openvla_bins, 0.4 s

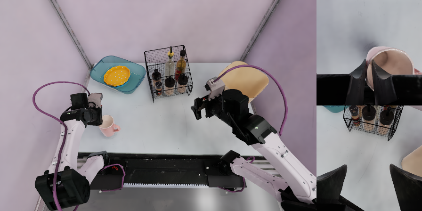R 189 -10 672, -41 -46 79, 88 -42 22, 85. L -310 80 808, 4 -1 100, 100 6 -4, 9. Camera 849, -3 -51 -86

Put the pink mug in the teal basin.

128 128 128 128 128 128 255 125 94 134 133 128 125 1
